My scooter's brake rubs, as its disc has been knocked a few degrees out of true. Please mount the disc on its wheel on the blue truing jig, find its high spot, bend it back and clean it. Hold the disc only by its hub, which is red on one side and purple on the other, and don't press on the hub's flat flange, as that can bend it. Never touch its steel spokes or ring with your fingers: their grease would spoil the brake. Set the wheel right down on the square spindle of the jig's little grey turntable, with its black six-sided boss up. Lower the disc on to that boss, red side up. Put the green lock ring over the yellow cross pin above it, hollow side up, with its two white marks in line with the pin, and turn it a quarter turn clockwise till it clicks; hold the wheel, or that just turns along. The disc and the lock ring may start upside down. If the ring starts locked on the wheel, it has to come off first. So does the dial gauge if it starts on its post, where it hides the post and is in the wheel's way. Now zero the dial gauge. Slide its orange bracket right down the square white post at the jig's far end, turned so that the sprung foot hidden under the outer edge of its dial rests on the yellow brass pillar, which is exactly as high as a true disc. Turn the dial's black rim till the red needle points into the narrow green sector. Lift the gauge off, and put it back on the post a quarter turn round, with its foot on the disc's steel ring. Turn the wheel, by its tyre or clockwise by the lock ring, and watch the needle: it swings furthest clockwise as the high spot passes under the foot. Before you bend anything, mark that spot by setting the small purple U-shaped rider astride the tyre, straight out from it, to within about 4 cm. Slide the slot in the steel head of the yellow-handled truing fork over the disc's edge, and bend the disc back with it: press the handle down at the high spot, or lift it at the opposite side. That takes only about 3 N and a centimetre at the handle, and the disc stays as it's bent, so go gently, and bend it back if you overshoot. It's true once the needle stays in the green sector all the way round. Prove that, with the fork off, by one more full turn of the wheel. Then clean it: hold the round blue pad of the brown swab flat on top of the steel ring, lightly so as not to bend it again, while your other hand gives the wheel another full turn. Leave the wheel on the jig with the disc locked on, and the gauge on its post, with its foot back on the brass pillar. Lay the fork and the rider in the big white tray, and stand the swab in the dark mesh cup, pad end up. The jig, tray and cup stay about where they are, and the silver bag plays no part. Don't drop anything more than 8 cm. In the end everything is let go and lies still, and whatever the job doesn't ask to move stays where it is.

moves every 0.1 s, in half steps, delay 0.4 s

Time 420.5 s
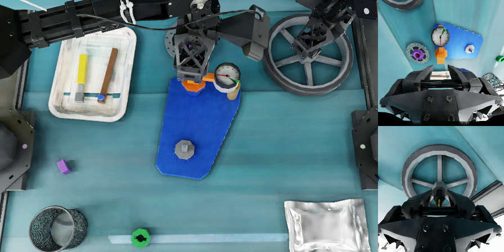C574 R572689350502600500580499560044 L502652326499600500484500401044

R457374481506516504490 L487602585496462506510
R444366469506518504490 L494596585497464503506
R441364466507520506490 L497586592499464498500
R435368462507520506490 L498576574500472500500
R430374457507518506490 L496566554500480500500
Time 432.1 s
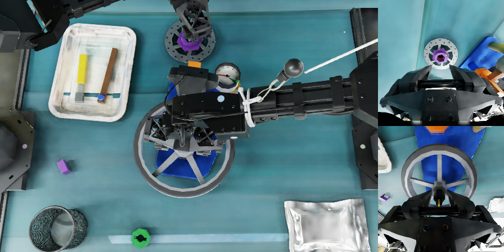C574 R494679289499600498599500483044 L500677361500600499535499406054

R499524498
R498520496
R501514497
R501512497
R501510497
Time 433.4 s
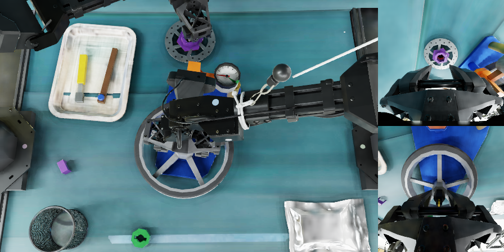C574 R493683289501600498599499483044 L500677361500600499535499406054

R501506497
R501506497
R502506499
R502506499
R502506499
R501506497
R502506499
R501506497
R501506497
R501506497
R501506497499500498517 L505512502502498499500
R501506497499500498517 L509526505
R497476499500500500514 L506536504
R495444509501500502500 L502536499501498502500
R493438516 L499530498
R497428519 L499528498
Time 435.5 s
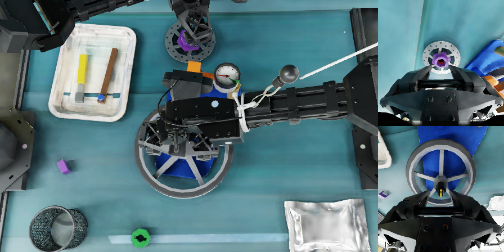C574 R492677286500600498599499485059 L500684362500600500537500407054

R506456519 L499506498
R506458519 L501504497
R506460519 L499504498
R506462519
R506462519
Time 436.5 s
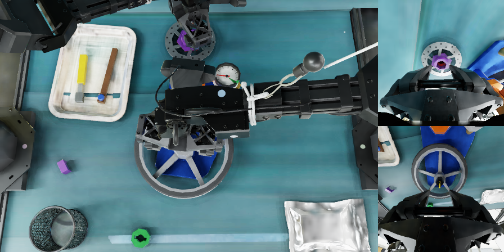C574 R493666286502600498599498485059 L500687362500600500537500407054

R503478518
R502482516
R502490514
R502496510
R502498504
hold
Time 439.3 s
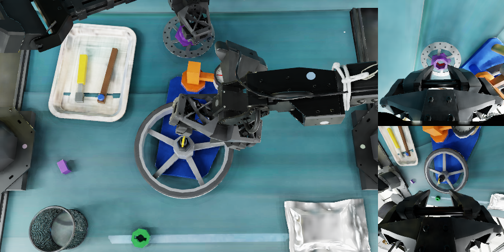C574 R501652289460592498590539479059 L499678361500600500538500408042

R543474495495502567500 L507364432524496432490
R543476495494502565500 L509386412520500429490
R545476494492500566500 L509404395518506428490
R539478490496494564500 L509430380513512427490
R534478493495494562500 L508448373510514429490
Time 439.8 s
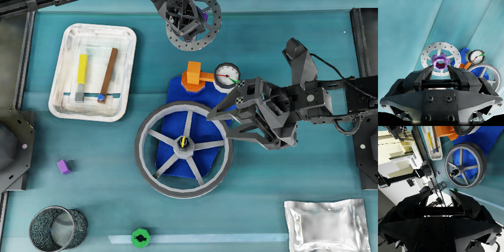C574 R511638290416554499552580471059 L500650350539590519545500410042

R507494497496496538500 L506456372504518431490
R481512501500500515500 L504460373501520435490
R477530501 L505460375496522432490
R483530501 L505462375494524433490
R489524500 L503462371490526433490
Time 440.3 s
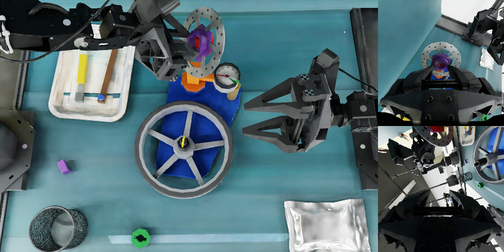C574 R520625289400503497504593465059 L501636325578558523537487408042

R489524500502500495500 L501462370488528434490
R490524497502500495500 L500478416491520458490
R489526500502500495500 L498494464497508482490
R493518499 L500504500
R497510497 L500506506
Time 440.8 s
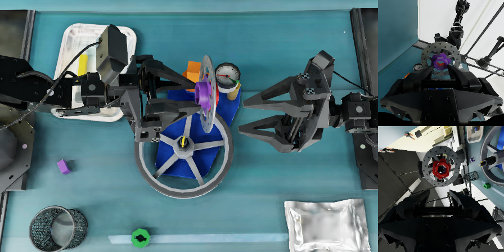C574 R519625289400497498499593464059 L501629297599514505509470405042

R497504499 L502506504
R499502498 L502506504
L502504504
L500502504
L500500504
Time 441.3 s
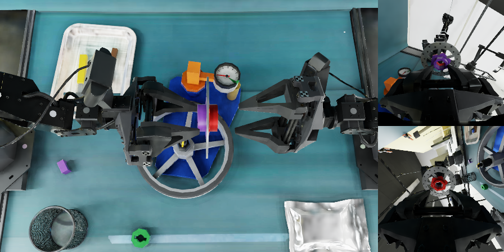C574 R518627289400499498500593464059 L501627289600501499499466406042

L500502504
hold
hold
hold
R486498503
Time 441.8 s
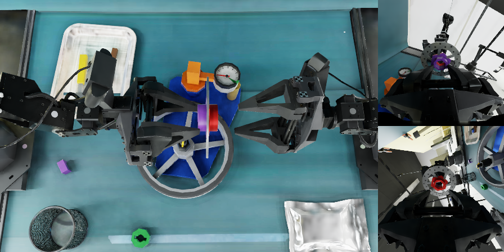C574 R518628289400499498500593464059 L501627289600501499499467406042

R476500505502498499500
R475496508
R478496509
R480496508
R479496507
R482496508
R482496508
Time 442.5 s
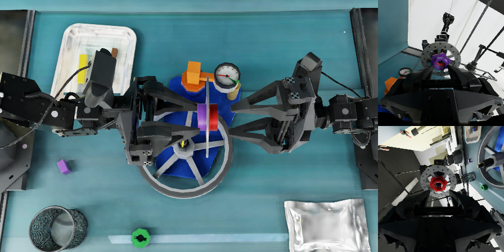C574 R514628289400500496502594466059 L501627289600501499499467406042

R482496508
R483494507
R492494506
R496496506
R499496507
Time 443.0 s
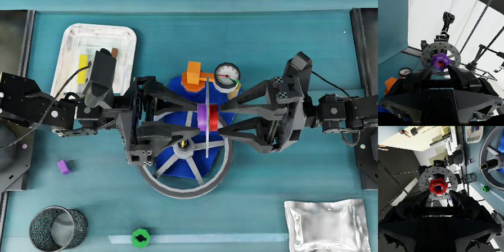C574 R510628289400500496502594466059 L501628289600501499499467406042

R499496507
R499496507
R499494507
R500496506
R500498504
R500498504
R500498500
hold
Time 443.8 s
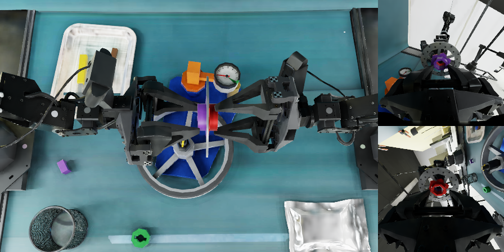C574 R509628289400500496501594466059 L501628289600501499499467406042

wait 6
R500500500500500500460
R500500500500500500460
R500500500500500500460
R500500500499500498460
R500500500499500498460
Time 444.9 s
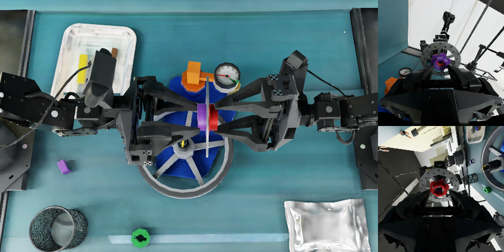C574 R509628290400500497501594465053 L501628289600501499499467406042

R500500500500498500460
hold
hold
hold
hold
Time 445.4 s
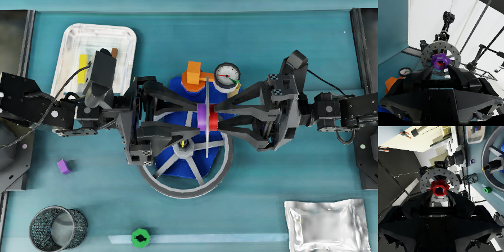C574 R509627290400500497501594465042 L501628289600501499499467406042

L502500499499502498515
L502500499499502498515
L500500500500500500512
hold
hold
hold
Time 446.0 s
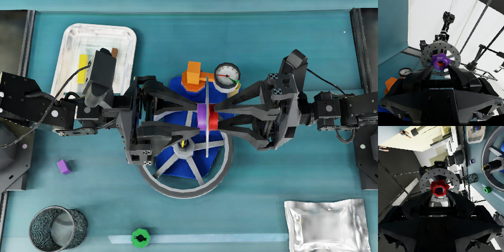C574 R509628290400500496501594465042 L501627289600500499499467406048

hold
L478502500
L454502499
L436502498
L431500496499502503500
R492516501498504473490 L447522466500510526500
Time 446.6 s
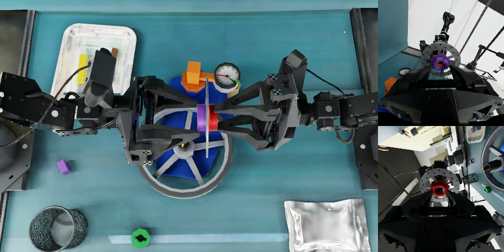C574 R509628290400500496501594465042 L501627289600500499499466406055

R483534501498506449490 L461544436501518549500
R477534497498506436490 L464570413502524568500
R476528495499504434490 L465578409504524572500
R475526497498502432490 L464582413508524572500
R476528499498502432490 L465580415511524573500
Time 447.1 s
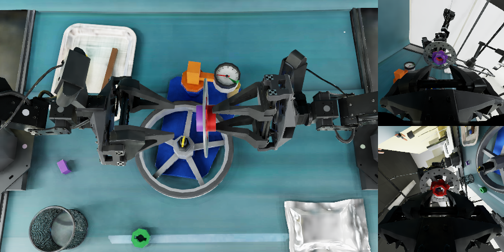C574 R508631290401511497511593464042 L490630287599510497500467406055

R476534495493500430490 L464584413513524575500
R475536497494500429490 L462588412516524576500
R477534501497500430490 L462586414520522574500
R477532503497502430490 L461584415523522573500
R480530504499504429490 L461582416527522571500
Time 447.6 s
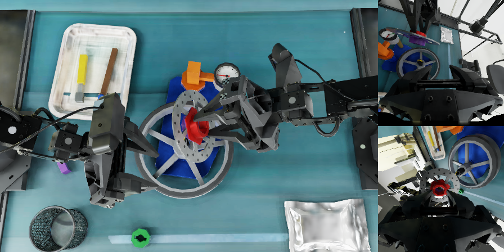C574 R503640290417555500551577462042 L484645271581557484501471404055

R481530506501506428490 L459582417529524570500
R484530504502504436490 L464574428527520560500
R486530503502504443490 L468566438525516550500
R493528503501504465490 L480552463515508531500
R499524503499502483490 L486542482508504514500
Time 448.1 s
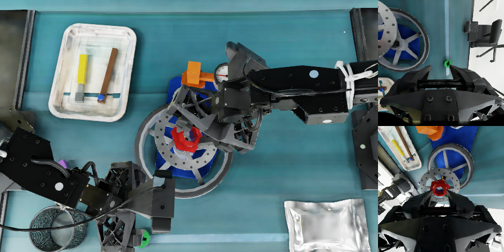C574 R497652289464593498586532460042 L477667250528595487495488401055

R500506500 L493520494
R500492500 L497506497
R501484502 L495500498
R501482502 L495498498
R501482502 L495498498
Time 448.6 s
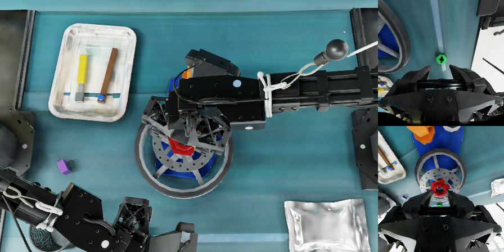C574 R494663290495600498591504459042 L473681241499600499487499401055

R501482502 L495498498
R501484502 L495498498
R501486502 L496498500
R501488502 L496498500
R501490502 L496498502
R500490500
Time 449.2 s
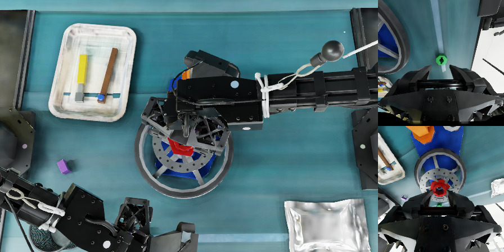C574 R494663290496600498591503459042 L473682241499600499488499401055

R500490500
R500492500
R500494500
hold
hold
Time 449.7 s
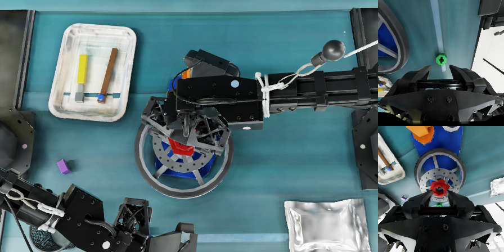C574 R494663290496600498591503459042 L472682241499600499488499401055

hold
R498498501501504502490
R496498502502508504490
R496504502503506501490
R498512501
R499516498
R501522497498500496490
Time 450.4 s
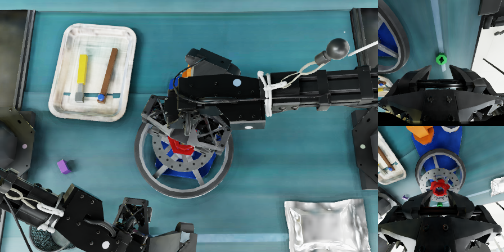C574 R494662290495600498591504458042 L472682241499600500488499401055

R501526497
R501530497500500494490
R502530499500500494490
R504530498499500492490
R504528498500500494490
